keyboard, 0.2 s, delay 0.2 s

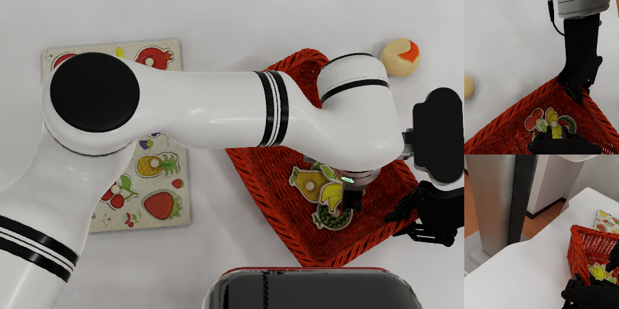R 214 771 34, -72 67 -19, -50 -31 81, 14. L 150 766 86, 12 99 -6, -9 -5 -99, 21. Camera 851, -2 99 17, 100 2 0

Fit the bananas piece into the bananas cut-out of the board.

R> x4 L> d1 f6 s1 x1
